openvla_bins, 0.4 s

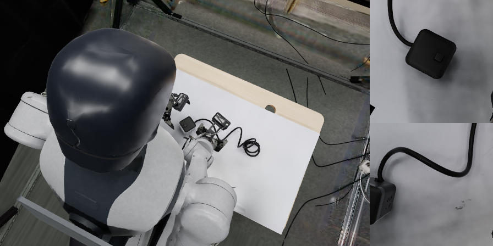R 120 47 1196, 32 -29 90, 76 65 -6, 121. L -15 -29 1212, 68 53 50, -48 84 -23, 116. Camera 1291, 0 -26 -96

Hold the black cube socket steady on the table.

118 137 128 123 126 135 255 143 140 138 128 133 156 244
